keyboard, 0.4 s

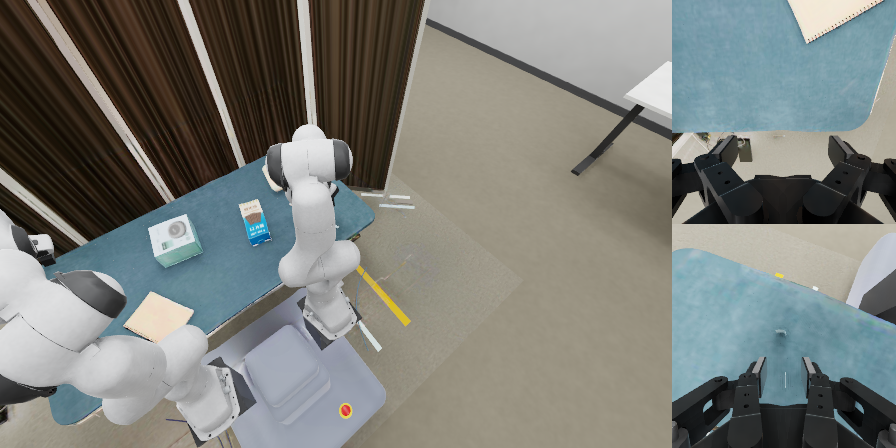R -18 1129 830, 32 93 -19, -50 -1 -87, 33. L -888 873 359, -20 96 -19, 62 -3 -78, 85. Camera 1189, 1 82 57, 100 -1 0

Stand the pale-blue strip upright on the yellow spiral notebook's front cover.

R> d1 f15 s3 x6
